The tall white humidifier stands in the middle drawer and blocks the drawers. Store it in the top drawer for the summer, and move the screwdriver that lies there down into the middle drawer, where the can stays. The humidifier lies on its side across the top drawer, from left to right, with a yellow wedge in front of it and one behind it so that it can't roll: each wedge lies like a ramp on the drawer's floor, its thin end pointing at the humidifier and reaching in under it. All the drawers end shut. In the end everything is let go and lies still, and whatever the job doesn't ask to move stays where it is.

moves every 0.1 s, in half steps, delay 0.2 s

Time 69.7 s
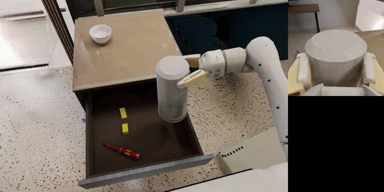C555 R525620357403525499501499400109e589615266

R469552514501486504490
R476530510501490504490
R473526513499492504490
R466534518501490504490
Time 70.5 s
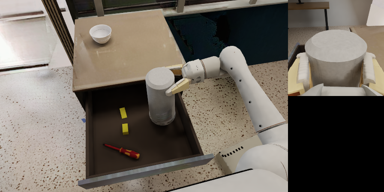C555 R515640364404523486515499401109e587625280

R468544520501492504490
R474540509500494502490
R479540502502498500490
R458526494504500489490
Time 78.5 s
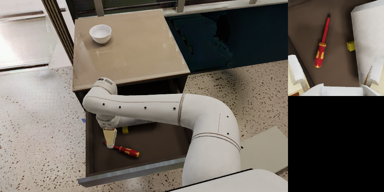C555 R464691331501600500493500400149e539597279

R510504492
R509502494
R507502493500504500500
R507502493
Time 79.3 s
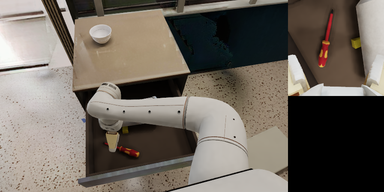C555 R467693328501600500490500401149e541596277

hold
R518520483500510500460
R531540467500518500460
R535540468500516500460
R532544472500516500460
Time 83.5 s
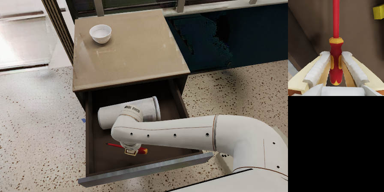C555 R491698311502600504483504401021e558592257

R559466469508490502490
R538476481506494501490
R539482479506494501490
R550484471506490501490
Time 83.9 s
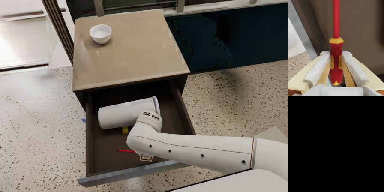C555 R503692306501600509491509401021e568590240

R563480467506490501490
R541484477504494501490
R541490479506496501490
R552494471506490501490
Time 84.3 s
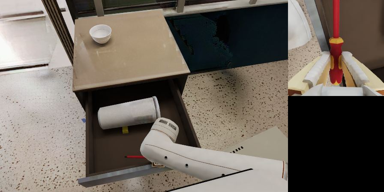C555 R512690300501599511498511401021e573590228

R566492466508490502490
R541492477506496501490
R543500480506496501490
R552508473506490501490
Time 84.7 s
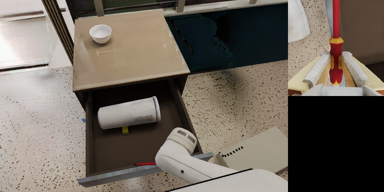C555 R524689294500599515504515401021e577592212

R565510468506490501490
R543504480504494501490
R533520486504494501490
R535542486506488501490
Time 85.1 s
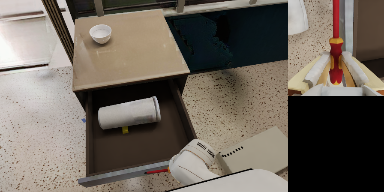C555 R534692289499598518512518402021e580594200

R542548484504490501490
R523552494
R505562507
R497542506
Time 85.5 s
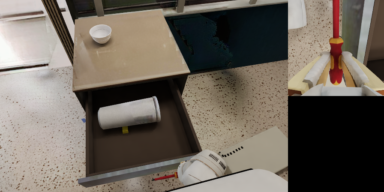C555 R540700287496598520518520404021e580595197

R495520513
R492510529
R490506531502500500490
R489500526
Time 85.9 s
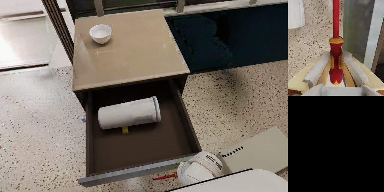C555 R540708290497598520519520404021e579593203

R487498534
R486496542504500503490
R484496552506500503490
R483496558506500503490
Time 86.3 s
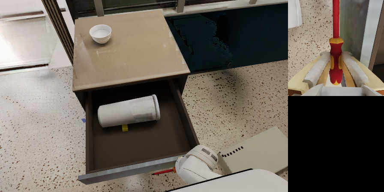C555 R539709296497598521519522404021e578592211

R479496567506500503490
R478496573506500503490
R483498548
R483498548506500503490
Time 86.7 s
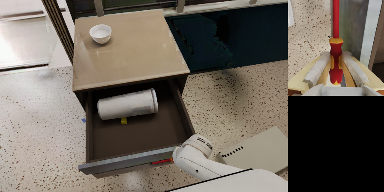C555 R537709309497597525519525405021e576591221

R486498562506502503490
R485498546
R484496552506500503490
R486496562506500501490
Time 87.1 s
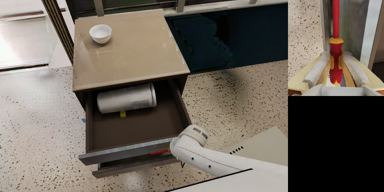C555 R535709318495596528519528406021e574590230

R487498544
R484496552506500503490
R484498564506502503490
R485498548
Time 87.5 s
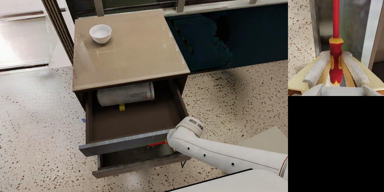C555 R533709327495595530519531407021e572590237

R484496552506500503490
R486496562506500501490
R487498548
R484496552506500503490
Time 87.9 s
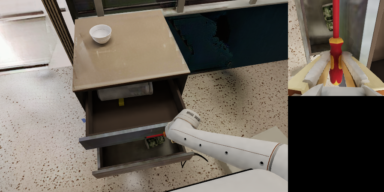C555 R531709339495594533518534408021e569591246

R486496564506500503490
R487496548
R485496554506500501490
R486496564506500501490
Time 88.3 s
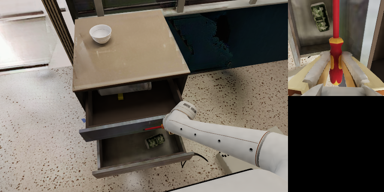C555 R528709349493593536518537409021e566592254

R485498546
R484494554506500501490
R486496564506500501490
R487498548
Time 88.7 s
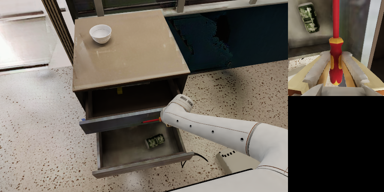C555 R527708359494592539518539410021e563594260

R486496552506500503490
R486496564506500501490
R487498548
R487494546506500501490
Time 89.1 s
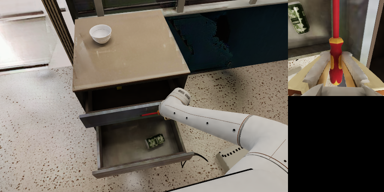C555 R525709370493591541517542411021e560596267

R489494547
R489498537504500503490
R489496535
R494496531
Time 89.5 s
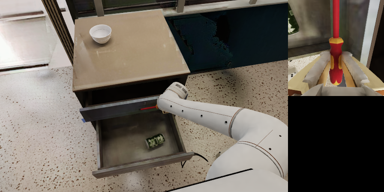C555 R523709378492590544517544412021e557598273

R494496531504502501490
R495494526
R495494515
R495494513
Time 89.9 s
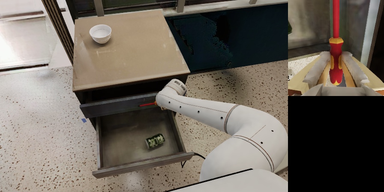C555 R522709383492589545517545412021e555599276

R495494513
R495494517
R495494515
R495494515504500501490
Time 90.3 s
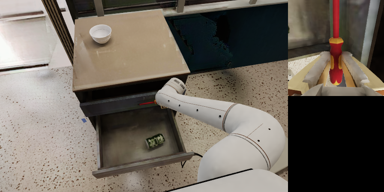C555 R522709385492589545517545413021e554600277

R495494515
R495494513
R494492509
R494492509
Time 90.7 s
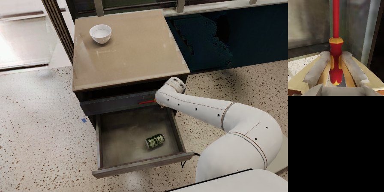C555 R522709386492589545517546413021e554600278

R494492509
R494490509
R494490509
R494492509
R494492509
R494490509
R494490509
R494492509
R494492509
R494490509
R494490509
R498492479
R504494450
R502494458
R489504459496502499490
R477518449492506498490
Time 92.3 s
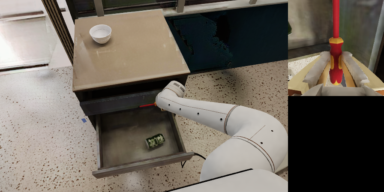C555 R523710379493589546517546413021e555598274

R469524441493506497490
R461528448493504497490
R454532452492504498490
R451536456492506498490
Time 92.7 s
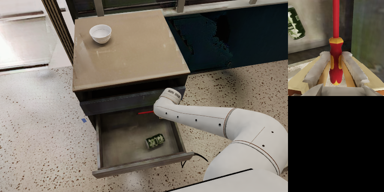C555 R520715370497591541514541410021e555597273

R468520474
R466522477496502499490
R461534470492506500490
R448544462490504500490
